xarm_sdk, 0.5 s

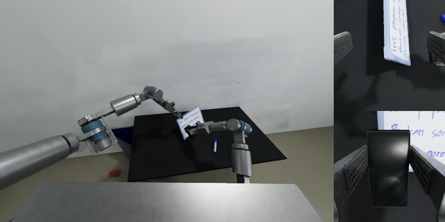R 547 -170 159, 48 41 -78, 66 -75 1, 51. L 640 -85 216, 24 -54 -81, -75 -63 20, 92. Base. Camera 53 2 841, 72 0 -70, 1 -100 0
right.set_servo_cartesian([547.1, -170.4, 159.0, 179.0, -39.0, 42.3])
right.set_gripper_position(460)
left.set_servo_cartesian([640.2, -85.2, 216.0, 166.3, -33.9, -42.4])
left.set_gripper_position(840)
base.move(0.0, 0.0, 0.0)

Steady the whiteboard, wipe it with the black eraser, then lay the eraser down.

right.set_servo_cartesian([538.0, -172.6, 159.4, 179.0, -36.1, 42.5])
right.set_gripper_position(96)
left.set_servo_cartesian([638.9, -82.5, 220.7, 166.3, -33.8, -42.4])
left.set_gripper_position(850)
